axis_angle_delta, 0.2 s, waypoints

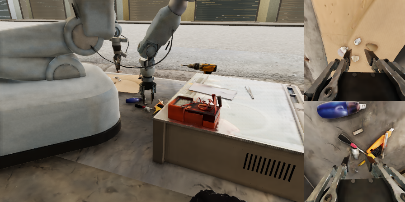R 247 -5 49, 0 0 -100, 99 -14 0, 43. L 259 567 104, 0 1 -100, -58 -82 0, 39. Camera -196 -961 512, 40 82 -40, 90 -44 0

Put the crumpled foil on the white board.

right position: -0.7 -0.6 -0.9; rotation: -0.01 -0.03 1.00 9.9; gripper: 4.2
left position: 0.0 0.1 0.1; rotation: -0.79 -0.22 -0.57 0.3; gripper: 4.0
